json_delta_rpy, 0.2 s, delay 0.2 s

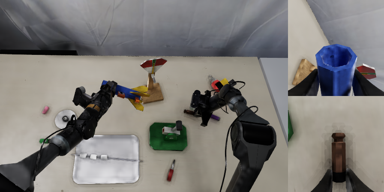R 404 -288 29, 9 31 -95, 97 -25 1, 16. L 417 79 217, 87 -34 -37, 25 -36 90, 39. Camera -4 -3 926, 48 -5 -88, -2 -100 4

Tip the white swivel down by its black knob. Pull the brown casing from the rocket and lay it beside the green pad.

{"right": {"position": {"x": 0.3, "y": 0.5, "z": -0.2}, "rotation": {"roll": 0.0, "pitch": 0.1, "yaw": 0.2}, "grip": 0.31}, "left": {"grip": 0.00}}
